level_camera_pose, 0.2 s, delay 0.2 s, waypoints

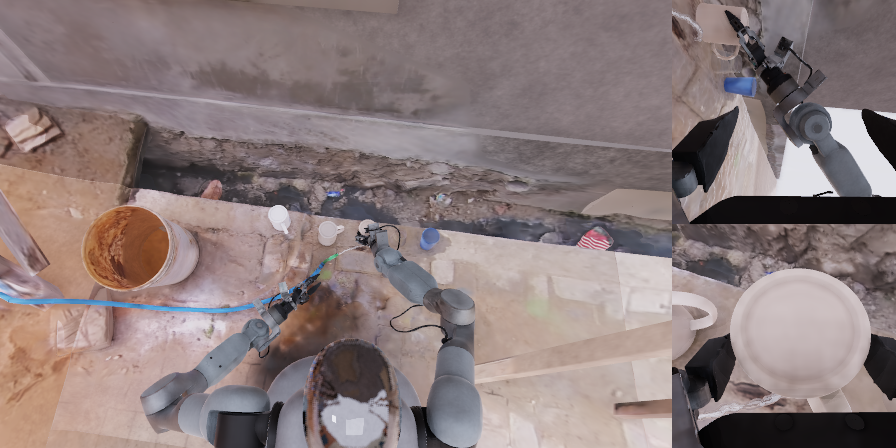R 132 1477 619, -19 68 71, 97 3 23, 81. L -64 1322 356, 75 5 66, 0 -100 8, 91. Camera 1609, 0 92 40, 100 0 0
R533869405481568571597503523081 L484830339575505566500400508091

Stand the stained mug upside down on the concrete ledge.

R533873406482568571597502523039 L484831339575506566500400509092
